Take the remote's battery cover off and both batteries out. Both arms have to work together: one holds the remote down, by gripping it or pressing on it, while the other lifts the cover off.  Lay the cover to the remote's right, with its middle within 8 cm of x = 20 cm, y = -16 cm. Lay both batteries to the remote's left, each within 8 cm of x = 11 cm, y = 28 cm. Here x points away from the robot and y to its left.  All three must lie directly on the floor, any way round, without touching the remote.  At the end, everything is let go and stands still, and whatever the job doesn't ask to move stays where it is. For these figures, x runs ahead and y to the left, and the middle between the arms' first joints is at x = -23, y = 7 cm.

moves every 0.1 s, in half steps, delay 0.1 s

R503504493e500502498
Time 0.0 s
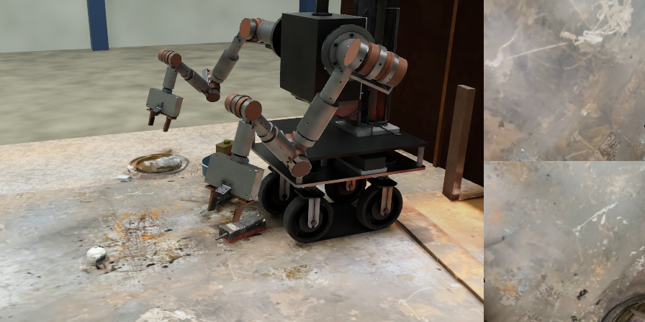C520 R410659783472595488416482551072e465635842 L485658570475596487416485553072e541640623

R507510474495502495500e500504488 L494494499
R519522452491504487500e499506476 L494494499
R531532429489506484500e499510464 L498496498
R545542406486508478500e501512453 L498496498
R563548390487508474500e501512443 L496496499
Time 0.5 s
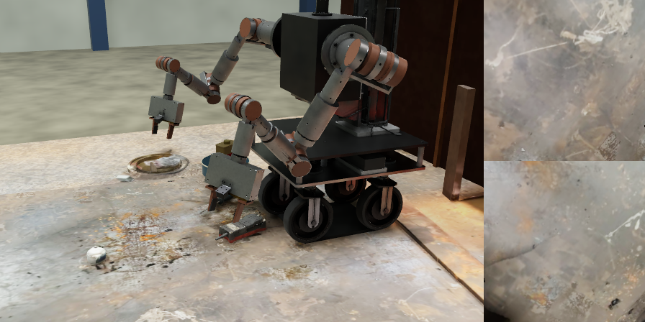C520 R418667769485597482417497556072e466637835 L485658570475596487416485553072e541640623

R578550375489506472500e499510433 L498496498
R592550364492506469500e500508427
R608548361496508468500e499504419
R621544363498506470500e500500416
R628544372503506473500e502496416
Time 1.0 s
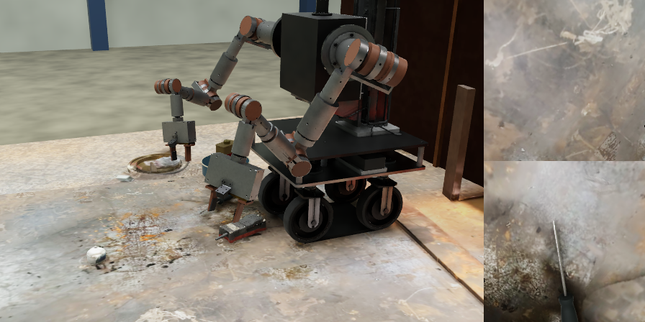C520 R445683735511597478425523563072e467639816 L485658570475596487416485553072e541640623

R636540383508506476500e502492414
R638536401513504481500e500486414
R631536418516504487500e500480414
R620536435517504493500e500476416
R607536451518504501500e501474420
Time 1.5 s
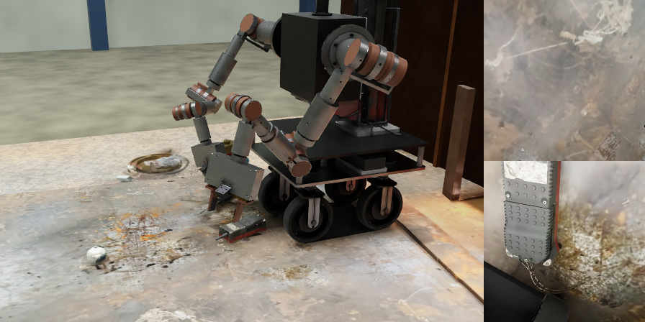C520 R482695711526596490434525571072e468636795 L485658570475596487416485553072e541640623

R591538464520504506500e502470422
R573536476518502509500e503470430
R552534482514504512500e502470436
R535530489511506514500e502472447
R517524493509504517500e502474455
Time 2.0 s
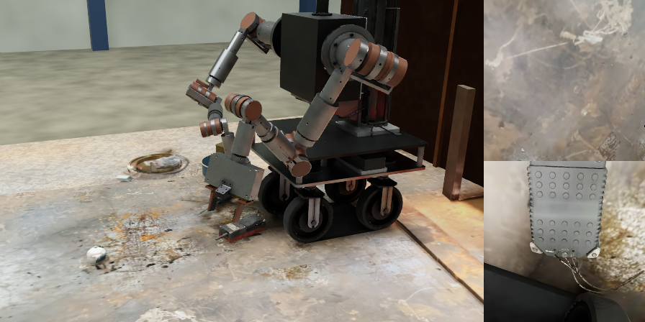C520 R500706706517598505436508577072e469629779 L485658570475596487416485553072e541640623

R507520495507504515500e503478461
R503512493504504509500e501482473
R501504494e501490484
R497498494e499494494
R497496494
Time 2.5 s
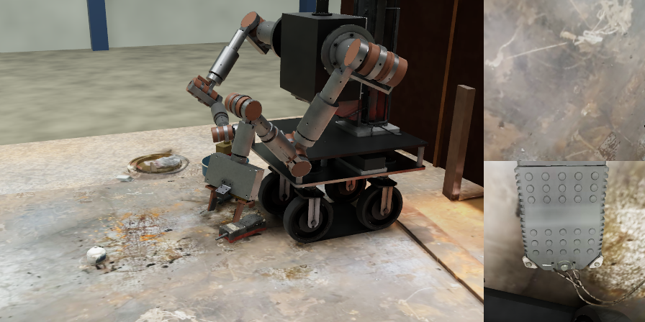C520 R501710706510599509437500578072e469626772 L485658570475596487416485553072e540639623

R497496496
R499496496
R499496494
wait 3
L487516519512506490460
L474530535524510477460
L467534543527512472460
L466534545529514472472e456468462
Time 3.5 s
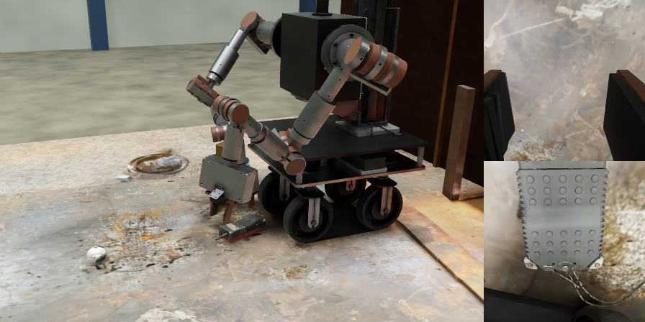C520 R501709705510599508438500578072e469625772 L481663576488599502418489557020e534635619

L468534545531514472488e459468457
L473534542531512470500
L474532548531512470500
L477530549529514472500
L481528550531514472500
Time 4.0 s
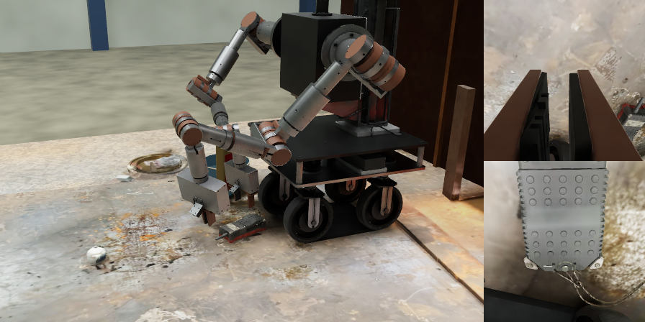C520 R501709705510599508438500578072e469625772 L474673590518593531424493565007e522623610

L483528550531514472500
L485532560526512477500
L489538571519508480500
L492542589510504490500
L497546600
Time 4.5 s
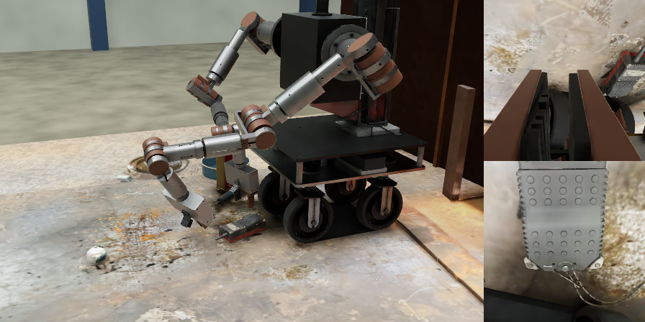C520 R501709705510599508438500578072e469625772 L470682608537580547428493569007e513612607

L508548608
L519546612
L524544614
L525542611
L525544611e535534556
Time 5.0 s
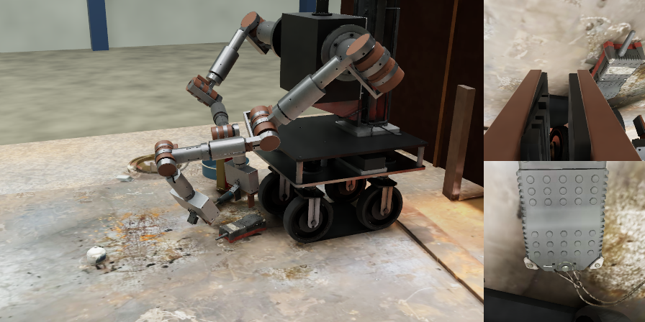C520 R501709705510599508438500578072e469625772 L474695637537580547428493569007e519620624

L526544613e536532550
L529544611
L527542609
R514516510497500507500 L527542609
R528534519492498514500 L528546607
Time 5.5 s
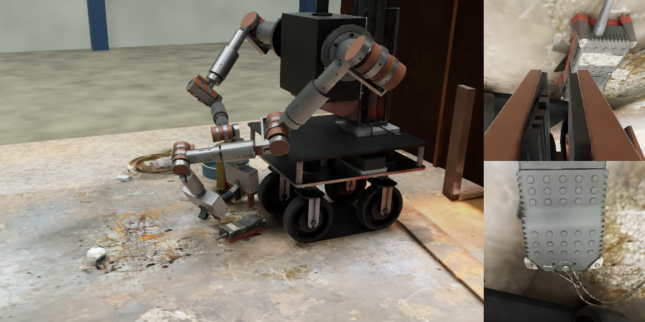C520 R501710705507600507438499579072e470626773 L480706667537580548428492569007e527627635

R533540522490496514500 L529550600
R530540521490498512500 L534552593
R519538515495498507500e522526518 L535550569
R510534508e522520510 L533548547
R505526503 L526538530
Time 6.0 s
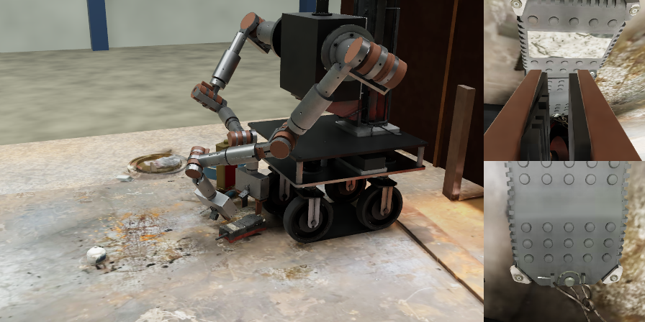C520 R508721710498600501436498577072e474632777 L488719690537580548428492569007e529629636

R502520502 L522530520
R500516502 L517524515
R500512502 L512518510
R500506500 L507510505e491494496
hold
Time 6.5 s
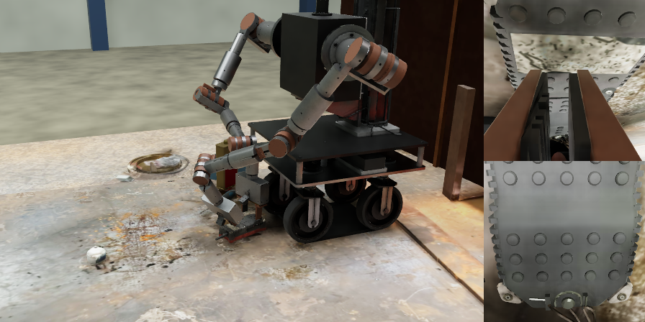C520 R508724710499600501437498577072e476633777 L493726693538579547428493569007e528629636

hold
hold
hold
L500502500
L500506500
L500508500
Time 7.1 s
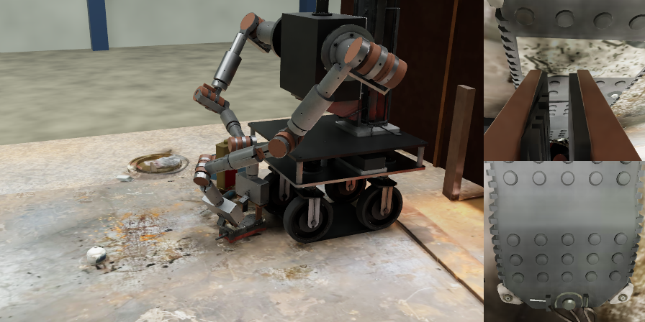C520 R508724710499600501436498577072e476633777 L493727693538580547428494569007e527629635

L500506498
Le485488495
Le487490494
L499504496e488488500
L500504500e487486505
